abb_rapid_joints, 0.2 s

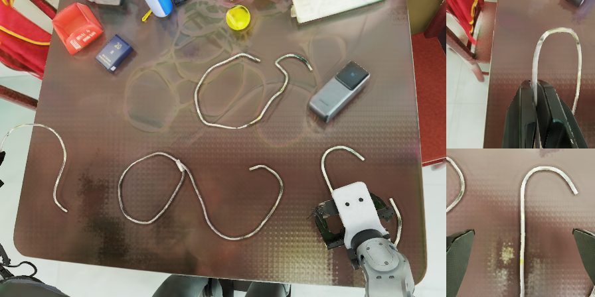R joints 22 -77 -28 -21 66 41 22, 237 -281 91, 59 25 -77, 38 -93 -1, 81. L joints -21 69 39 14 -13 65 -55, 281 427 150, 76 1 -65, 4 -100 3, 4. Camera 179 -209 727, 23 23 -95, 9 -97 -22
T_ROB_R: MoveAbsJ [21.9,-77.1,-27.9,-21.1,65.7,40.9,22.4], vmax, fine, tool0;
T_ROB_R: g_MoveTo 81.1;
T_ROB_L: MoveAbsJ [-21.3,68.9,39.5,13.7,-13.2,65.4,-55.3], vmax, fine, tool0;
T_ROB_L: g_MoveTo 3.6;

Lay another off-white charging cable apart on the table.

T_ROB_R: g_MoveTo 81.8;
T_ROB_L: MoveAbsJ [-20.3,66.0,39.5,14.1,-12.5,62.2,-54.1], vmax, fine, tool0;
T_ROB_L: g_MoveTo 0.0;
